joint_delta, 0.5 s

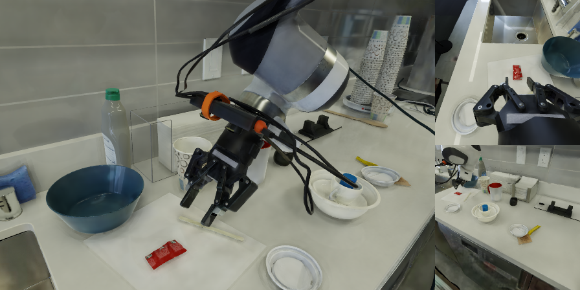R joints 1 16 14 -128 58 138 57, 519 255 81, -1 65 -76, 100 3 1, 55. Camera 221 490 396, 66 -61 -44, -65 -76 6

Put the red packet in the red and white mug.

R507547509534528517500500
